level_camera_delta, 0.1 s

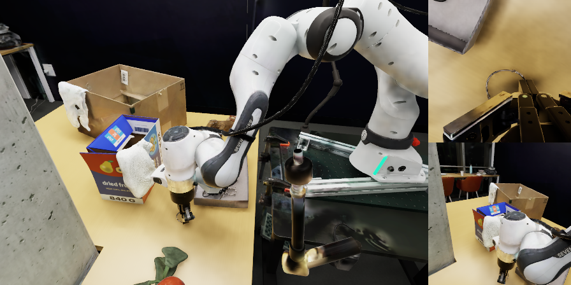R -97 670 512, 0 100 0, 38 0 -93, 4. Camera 683, 0 57 82, 100 0 0

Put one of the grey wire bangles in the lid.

R502491502499500499496
